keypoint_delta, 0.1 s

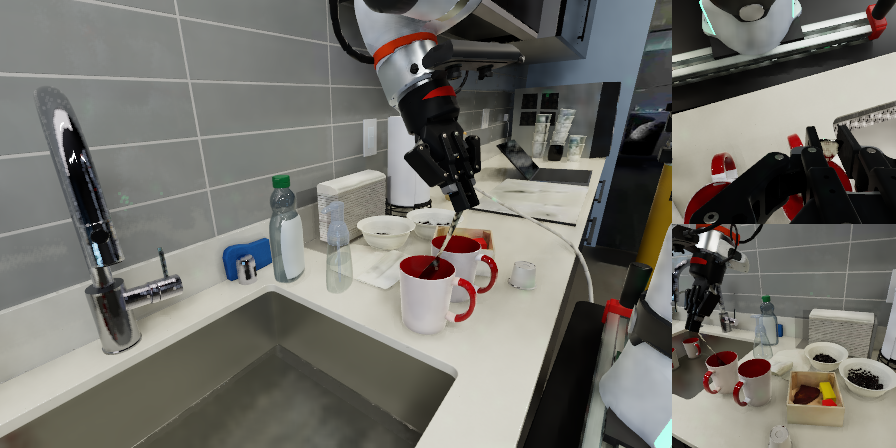R 172 126 431, 30 87 -40, -83 3 -56, 20. Camera 519, -1 33 94, 100 4 0

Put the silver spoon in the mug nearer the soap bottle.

R495530495476503485509501508
